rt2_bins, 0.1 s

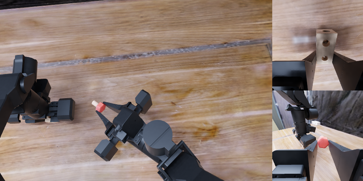R 360 61 169, 68 72 -16, 73 -68 2, 21. L 398 236 36, 0 -6 -100, -9 -99 6, 25. Camera 157 -4 766, 38 -4 -92, -11 -99 -1

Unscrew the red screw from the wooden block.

0 128 130 129 131 125 127 223 129 130 127 130 132 130 255
